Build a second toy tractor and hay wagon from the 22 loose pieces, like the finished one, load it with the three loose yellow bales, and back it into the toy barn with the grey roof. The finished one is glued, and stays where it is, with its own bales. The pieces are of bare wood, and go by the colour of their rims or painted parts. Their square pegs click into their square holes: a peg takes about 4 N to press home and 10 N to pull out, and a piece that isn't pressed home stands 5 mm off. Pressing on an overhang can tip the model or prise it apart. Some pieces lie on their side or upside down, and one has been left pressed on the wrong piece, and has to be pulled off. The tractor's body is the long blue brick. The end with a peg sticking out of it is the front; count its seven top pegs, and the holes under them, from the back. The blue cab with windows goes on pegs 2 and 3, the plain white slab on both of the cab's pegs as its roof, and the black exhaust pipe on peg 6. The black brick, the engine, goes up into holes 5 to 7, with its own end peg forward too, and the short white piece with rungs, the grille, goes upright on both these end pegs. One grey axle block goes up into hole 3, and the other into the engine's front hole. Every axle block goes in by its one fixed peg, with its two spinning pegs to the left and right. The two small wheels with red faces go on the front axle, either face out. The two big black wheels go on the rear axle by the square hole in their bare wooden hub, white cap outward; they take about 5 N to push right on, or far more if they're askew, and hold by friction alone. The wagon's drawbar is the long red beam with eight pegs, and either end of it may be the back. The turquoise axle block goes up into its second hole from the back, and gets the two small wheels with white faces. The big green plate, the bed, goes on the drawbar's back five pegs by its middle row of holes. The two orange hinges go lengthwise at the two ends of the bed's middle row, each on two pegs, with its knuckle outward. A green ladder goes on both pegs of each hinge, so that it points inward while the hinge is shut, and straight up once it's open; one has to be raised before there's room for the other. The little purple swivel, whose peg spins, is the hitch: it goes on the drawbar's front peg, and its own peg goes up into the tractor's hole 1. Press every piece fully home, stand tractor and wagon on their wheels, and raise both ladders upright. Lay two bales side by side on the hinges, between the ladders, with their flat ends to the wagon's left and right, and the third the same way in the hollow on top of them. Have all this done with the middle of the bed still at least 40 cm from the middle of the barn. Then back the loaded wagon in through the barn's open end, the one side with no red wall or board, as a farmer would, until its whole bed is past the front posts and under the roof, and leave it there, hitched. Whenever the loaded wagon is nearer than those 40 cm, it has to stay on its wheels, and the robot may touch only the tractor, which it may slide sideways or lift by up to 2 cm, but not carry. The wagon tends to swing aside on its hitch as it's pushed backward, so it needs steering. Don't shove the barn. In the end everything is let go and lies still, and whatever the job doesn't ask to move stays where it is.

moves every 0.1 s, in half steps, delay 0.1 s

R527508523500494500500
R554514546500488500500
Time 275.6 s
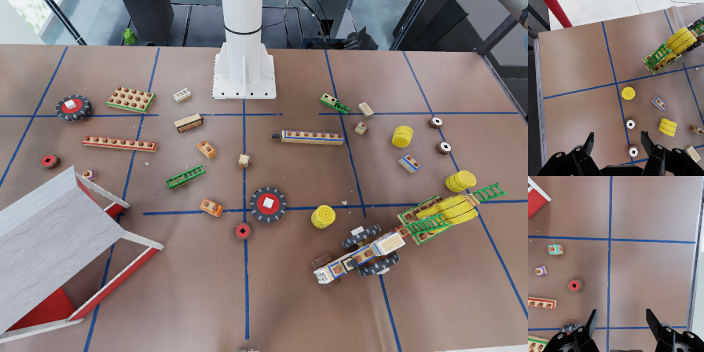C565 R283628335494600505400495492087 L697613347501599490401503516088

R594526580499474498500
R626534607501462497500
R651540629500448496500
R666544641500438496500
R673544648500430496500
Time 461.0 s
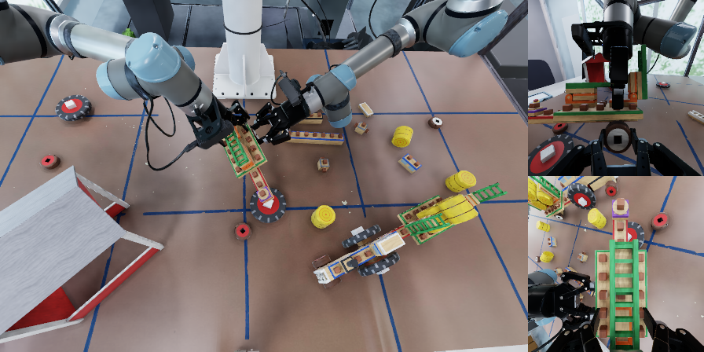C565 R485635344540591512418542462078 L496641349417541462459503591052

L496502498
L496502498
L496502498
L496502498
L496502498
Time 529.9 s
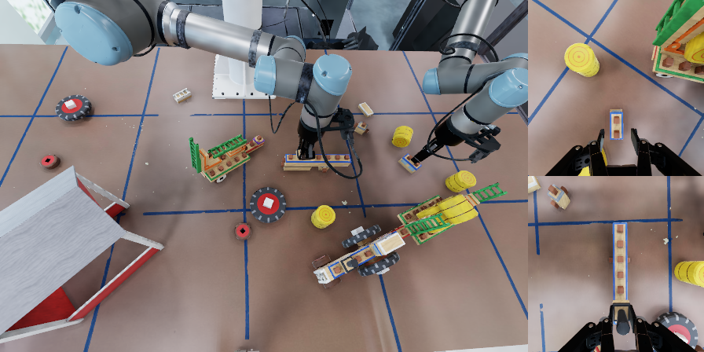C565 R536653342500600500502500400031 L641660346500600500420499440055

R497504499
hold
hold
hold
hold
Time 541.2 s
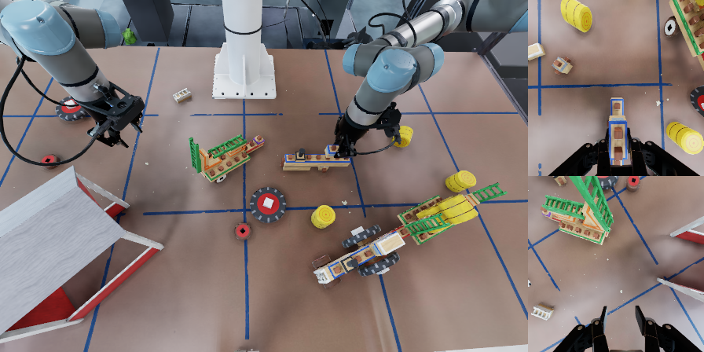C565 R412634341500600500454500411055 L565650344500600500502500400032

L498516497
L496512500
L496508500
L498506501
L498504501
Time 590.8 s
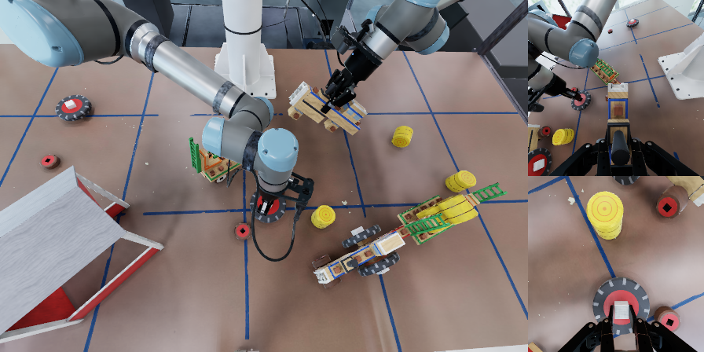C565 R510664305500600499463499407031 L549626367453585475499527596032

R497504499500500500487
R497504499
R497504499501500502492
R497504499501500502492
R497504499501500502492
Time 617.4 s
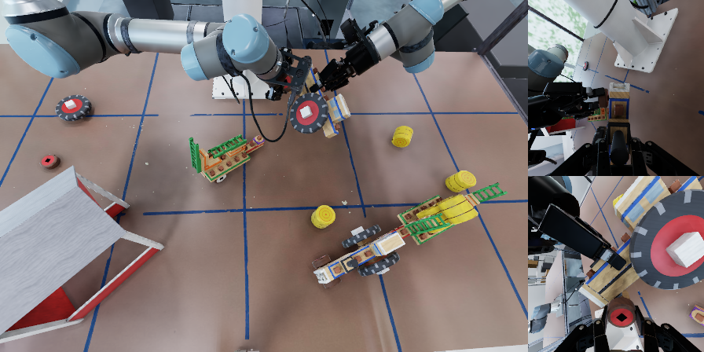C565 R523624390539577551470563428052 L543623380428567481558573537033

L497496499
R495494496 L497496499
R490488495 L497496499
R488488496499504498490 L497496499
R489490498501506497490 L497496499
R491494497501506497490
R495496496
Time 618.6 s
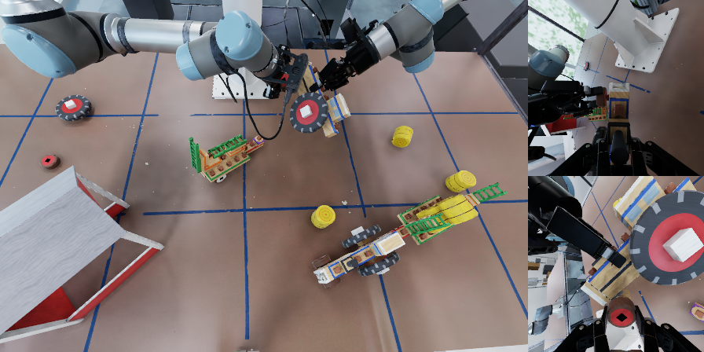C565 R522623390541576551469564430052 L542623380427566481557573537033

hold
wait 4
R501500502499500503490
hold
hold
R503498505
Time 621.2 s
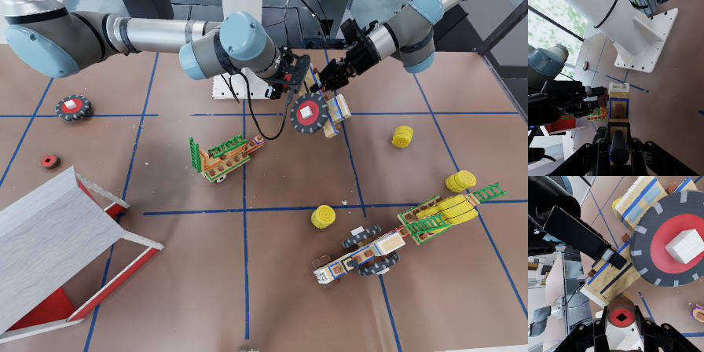C565 R523624391541576550468563429052 L543623380428567481558573537033

L497496499
L497496499
L497496499
L497496499
R496496498 L497496499
R493492497 L497496499
R492492495 L497496499
R491494494 L497496499
R493496493
R493500493
R494500494
R495500496
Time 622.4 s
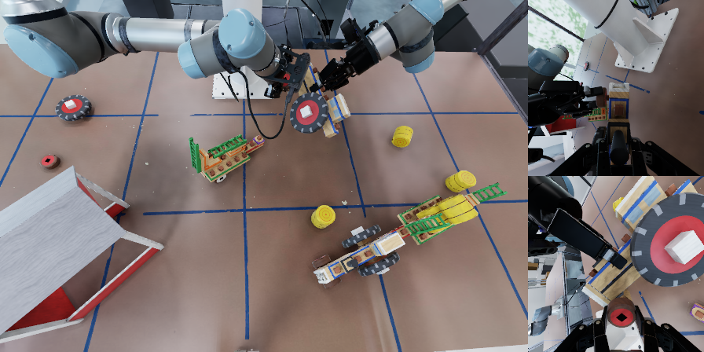C565 R523623390541576550469563429052 L542623380428566481557573537033

R495502496
R495502496
R498502497
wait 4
R501500502
hold
R501502502
R502502503
R502502503
R503502505
R503502505
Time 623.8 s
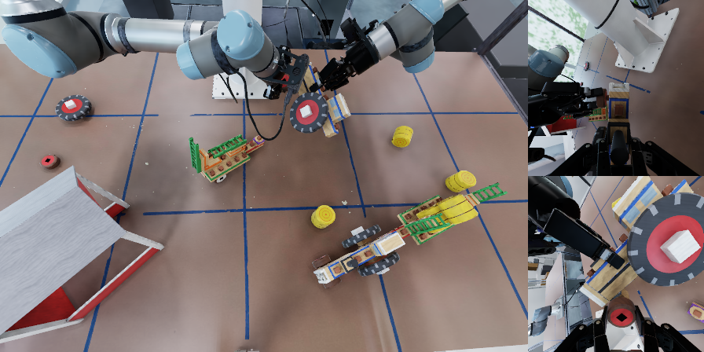C565 R522623390541576550468563429052 L542623380427566481557573537033

R504502502
R504502502
R504500502
R504502502
R504502502
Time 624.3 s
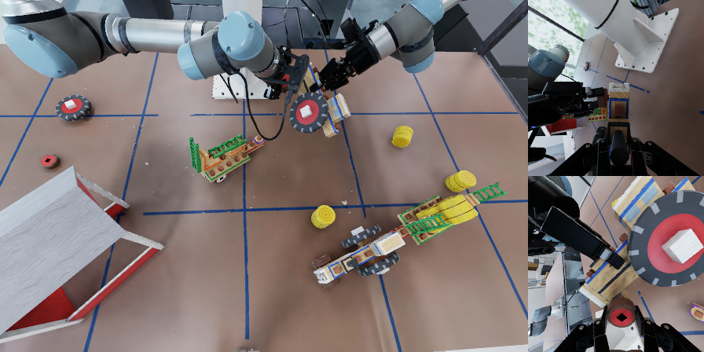C565 R522623390541576550468563429052 L542623380427566481557573537033

R505502504
R505504504
R505504504
R500500500
R500500500
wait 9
R498498501
hold
hold
R499498503
hold
hold
hold
R499496503
R499496503
hold
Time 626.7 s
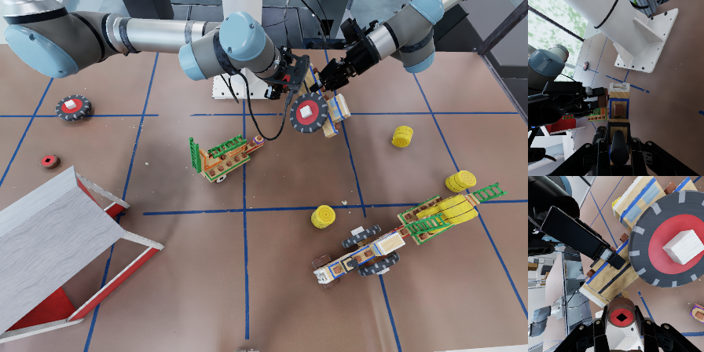C565 R523624390541576550468563429052 L543623380428566481557573537033

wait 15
R502502499
hold
R503504501
R504506500
R506506501
R506506501
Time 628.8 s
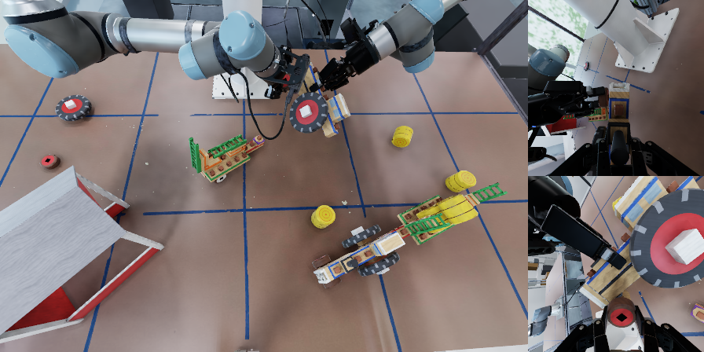C565 R523624391541576550469563429052 L542623380427566481557573537033

R507506503
R507506503
R507506503
R507506503
R507506503
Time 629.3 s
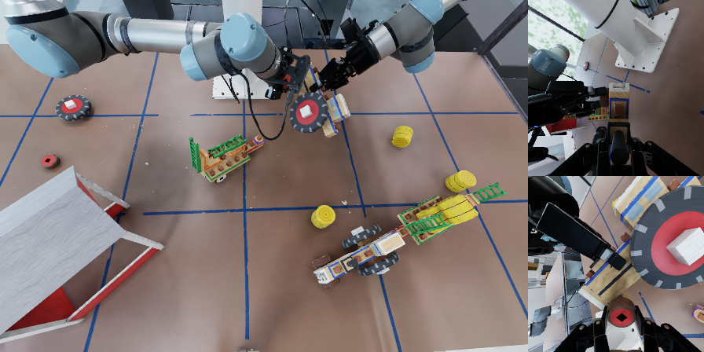C565 R523624391541576550469563429052 L542623380428566481557573537033

R507506503
R507506503
R507506503
R507506503
R507506503
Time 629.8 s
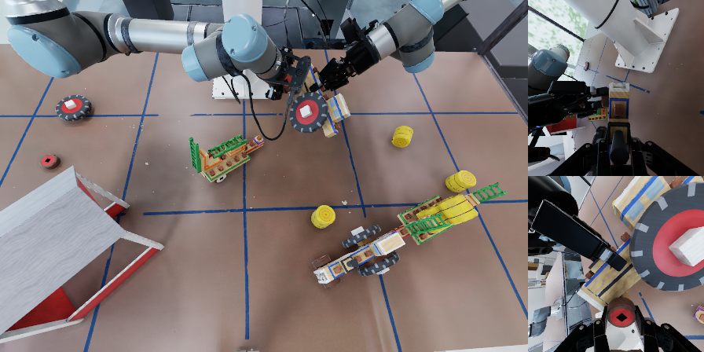C565 R524625391541576550469563429052 L542623380427566481557573537033

R507506503
R507508503
R507506503
R500500500
R500500500
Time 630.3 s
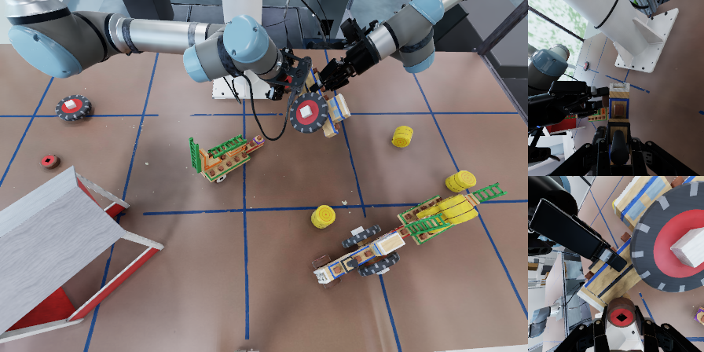C565 R525626392541576550469563429052 L543623380428566481557573537033

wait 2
R500500500500500500520
R500500500500500500520
R500500500500500500520
R500500500500500500520
R500500500500500500511
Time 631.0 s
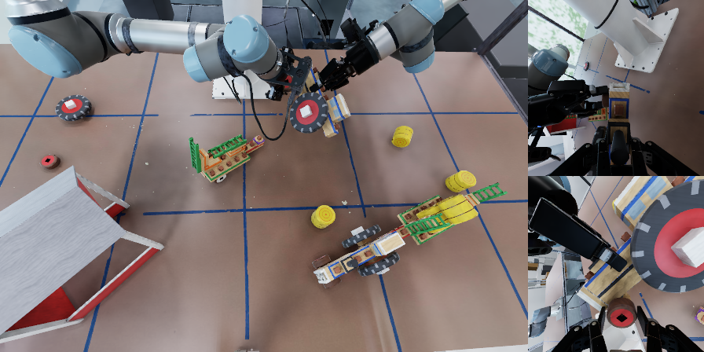C565 R525626392541576550469563429066 L543623380427566481557573537033

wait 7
R479480485
R457458470
R403458467498502504478
R356464469494504506478
R319484481492508510478
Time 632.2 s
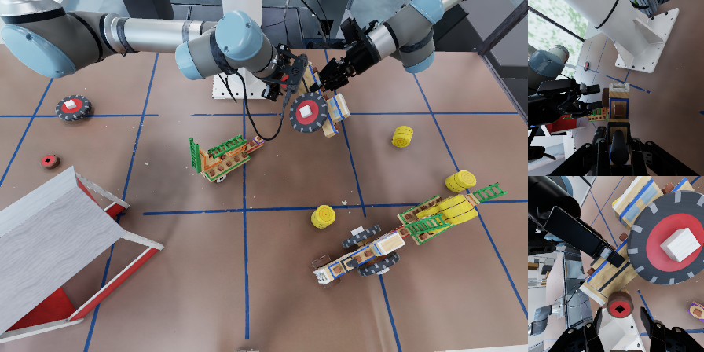C565 R520622389541576550468563429072 L542623380427566481557573537033

R293500492490510511490
R282514502490512514493
R274522507488512515500
R272528511486514519500
R270530512486514519500
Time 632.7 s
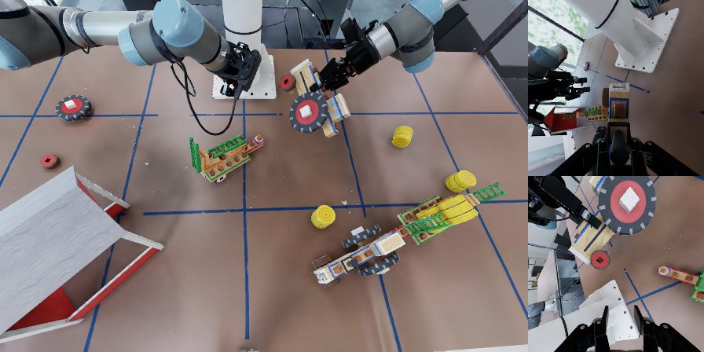C565 R490623388538581545461558428050 L542623380427566481557573537033

R270532512484516520500
R270532512482516521500
R270532512482518521500
R273530513481518522500
R273530513482518524500
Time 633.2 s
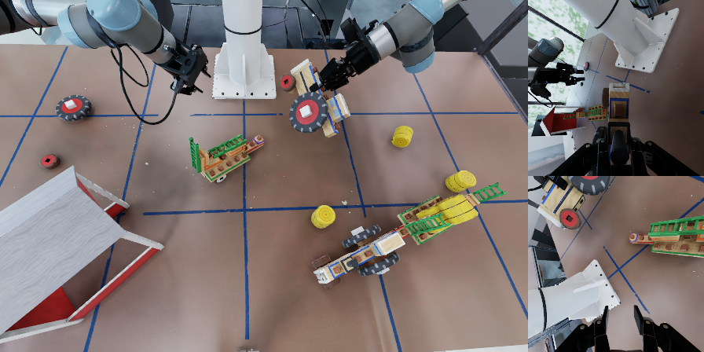C565 R455628390532588535450547427050 L542623380427566481557573537033

R271530514482518524500
R271530514482518524500
R271530514482518524500
R271530514482518524500
R271530514482518524500
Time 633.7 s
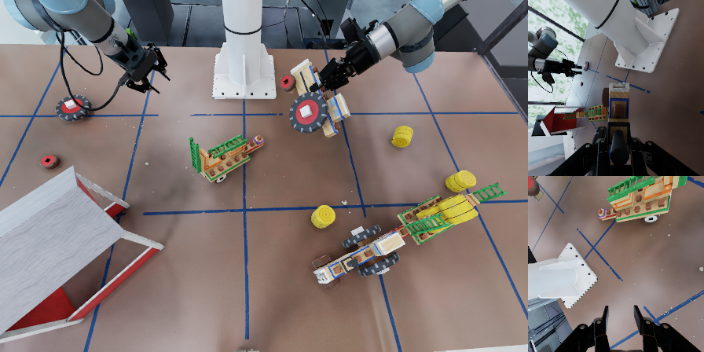C565 R420633392524594523438533429050 L542623380427566481557573537033

R271530514482518524500
R271528514482518524500
R271528514482516521500
R271528514482516521500
R269528515484516520500
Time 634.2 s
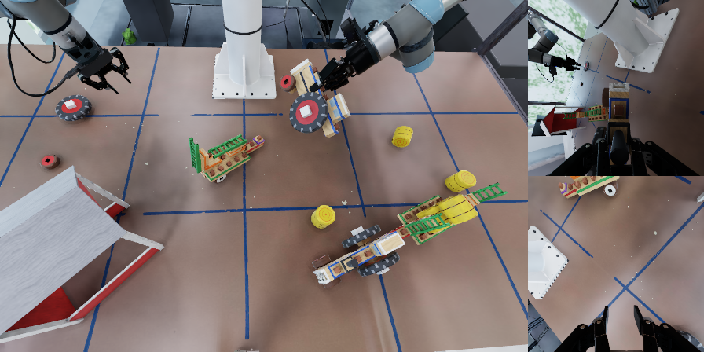C565 R386638394514598512429519433050 L542623380427566481557573537032

R267530514484516520500
R267532514486514519500
R268532513487514518500
R283536513488512515500
R296538512491510513500
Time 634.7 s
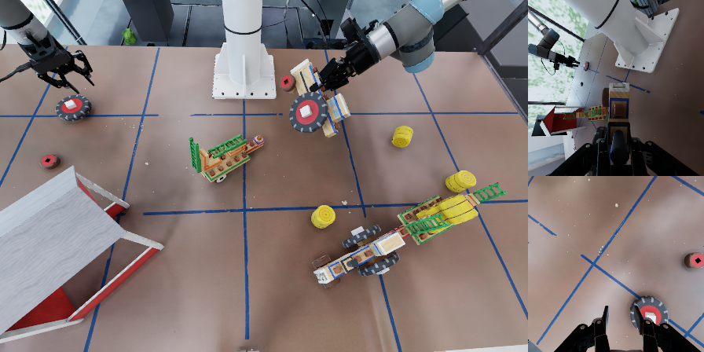C565 R352643396505600504422506437050 L542623380427566481557573537032

R336548510494506509500
R371560509495504508500
R416548506
R448536505
R471522502
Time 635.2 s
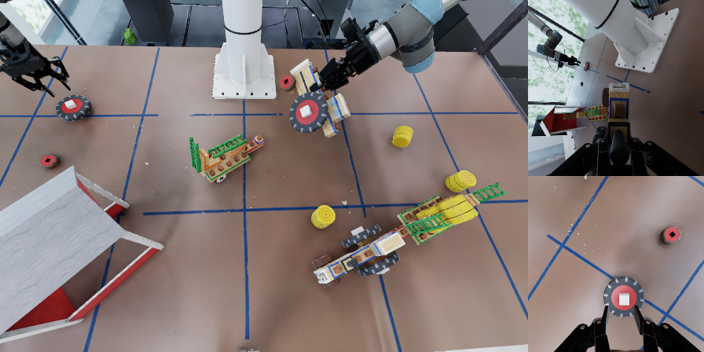C565 R329650397501600500420501440050 L542623380427566481557573537032

R486512500
R493506500
R497504499
hold
hold
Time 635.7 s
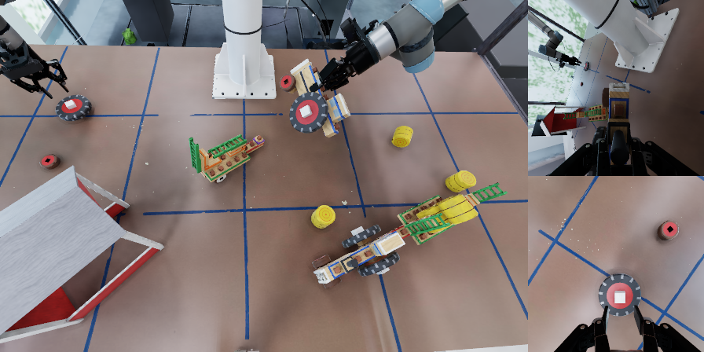C565 R326652398500600500420500440050 L542623380427566481557573537032

hold
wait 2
R500528500499500498487
R500558500499502498487
R500574500499502498487
R500580500
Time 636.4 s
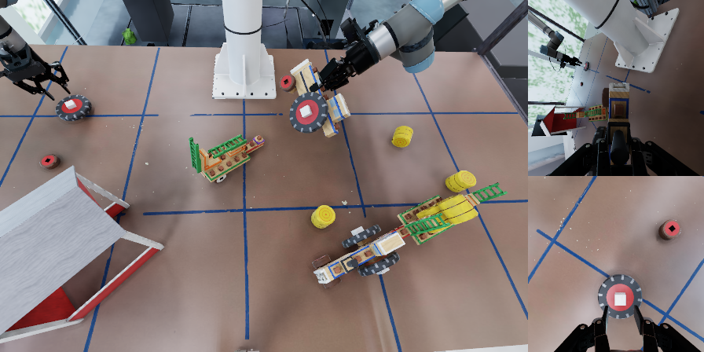C565 R326655398500600500420500440044 L542623380427566481557573537032

R500566500500500500493
R498550501500500500494
R498532501500500500494
R498518501500500500494
R500508500500500500486
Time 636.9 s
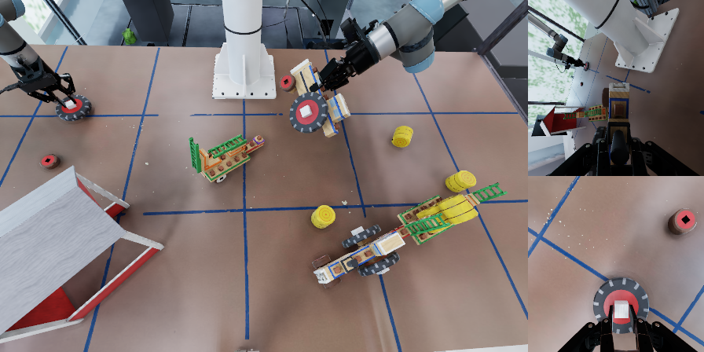C565 R326664398500600500420500441032 L542623380427566481557573537032

R500504500500500500488
R500502500500500500488
R500500500500500500488
R500500500500500500492
R500500500500500500492
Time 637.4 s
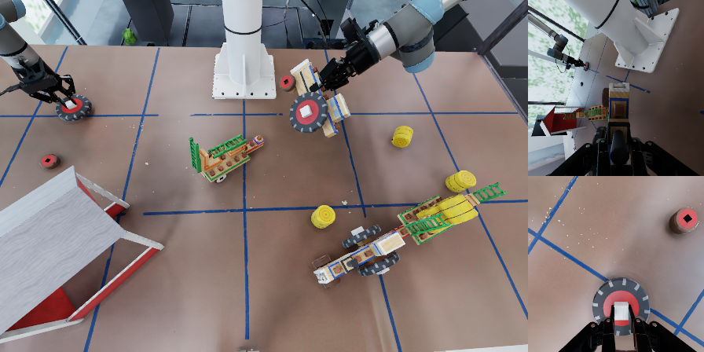C565 R326665398501600499420500441026 L542623380427566481557573537032

R500500500500500500492
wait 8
R512468500 L484498482523470507490
R525438498499498498490 L468494466546440513490
R578418493494492494490 L456490454568412518490
R623410488487488491490 L449484450583392523490
R667418483481480486490 L449484450593380526490
R698426480476476482490 L450484451595374527490
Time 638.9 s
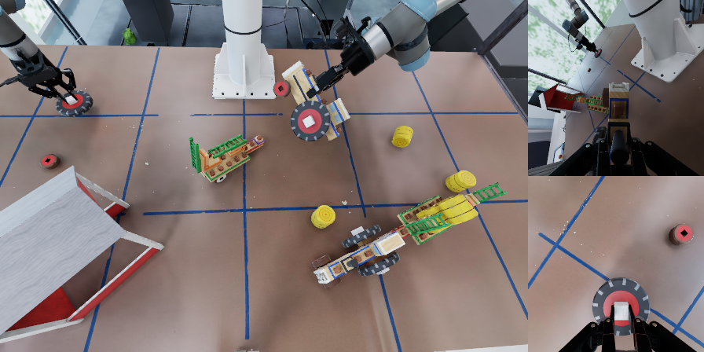C565 R335657397503600497421500439026 L538622375431568475536563569032

R716434478472470478490 L452486455598370527490
R725440477468468476490 L455486455598370527490
R734444476463464472490 L456486457599370529490
R737446477462462470490 L456486457599368529490
R737446477458458468490 L455484455600368526490
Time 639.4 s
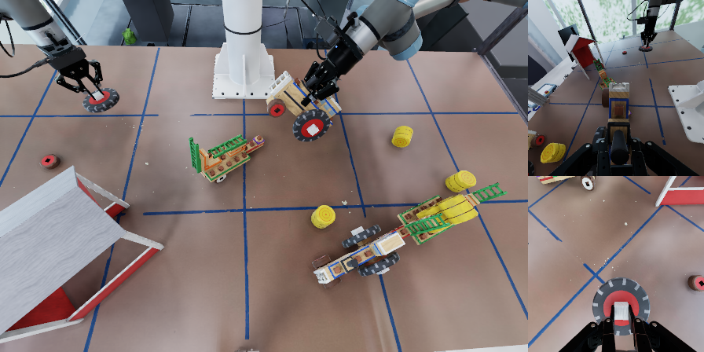C565 R363649393514598485430499429026 L532621369440573468479524595032

R737444477457456466490 L454484454600368526490
R737444477455456467490 L449482450597372526490
R737442477454454465490 L444480446594376525490
R737442477454454465490 L456484457570408520490
R737440477454454465490 L471490469546438513490
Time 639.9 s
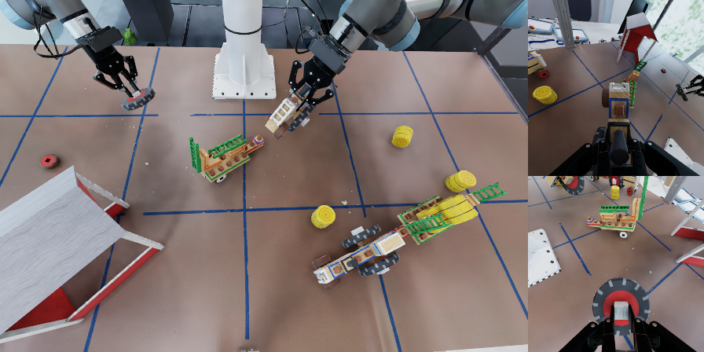C565 R402640389537587469449491415026 L524619361451583472420470553032

R735442478454454465490 L483492480526464507490
R735442478454456465490 L491496489514482503490
R735442478454456465490 L494496494506492501490
R734442476455458467490 L498498497
R734442476458460468490
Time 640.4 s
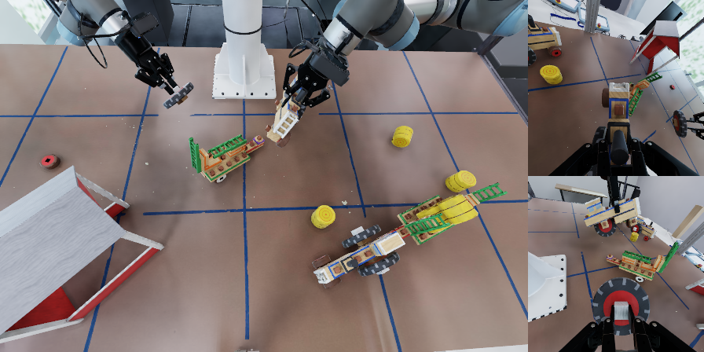C565 R437632386560570462468478408026 L521618358453585476413460529032

R734442476459460469490
R734442476463464472490
R733442474464466473490
R721448475469470477490
R709454473474474481490
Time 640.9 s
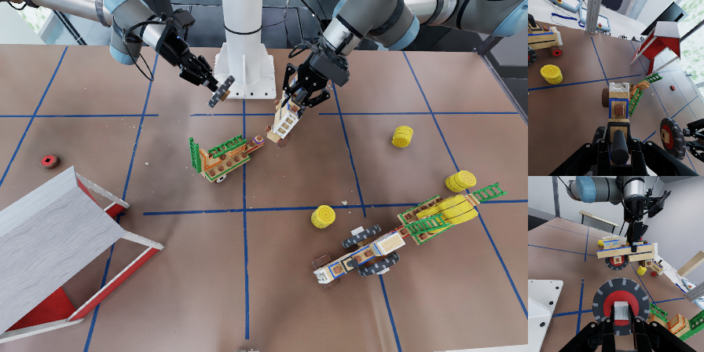C565 R473624383577551463481463409026 L521618358453585476413460529032

R680472473480480487490
R653488471486486490490
R606496477491492494490
R567500483495496496490
R536500489
